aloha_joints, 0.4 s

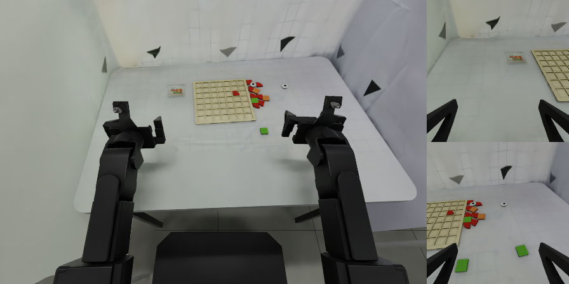R joints 4 4 -2 -106 -5 -1 31, 556 -233 126, 94 -2 -33, -2 -100 -2, 99. L joints -5 -4 2 105 4 1 -32, 549 233 109, 93 3 -38, 3 -100 1, 99. Torso joints 60. Base. Camera 220 24 555, 50 0 -87, 0 -100 0
[-0.090, -0.066, 0.034, 1.837, 0.074, 0.015, -0.562, 0.99, 0.077, 0.076, -0.029, -1.851, -0.094, -0.020, 0.542, 0.99, 0.060, 0.000, 0.000, 0.000]

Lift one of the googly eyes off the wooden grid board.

[-0.090, -0.066, 0.034, 1.837, 0.074, 0.015, -0.562, 0.99, 0.077, 0.076, -0.029, -1.851, -0.094, -0.020, 0.542, 0.99, 0.060, 0.020, 0.000, 0.003]
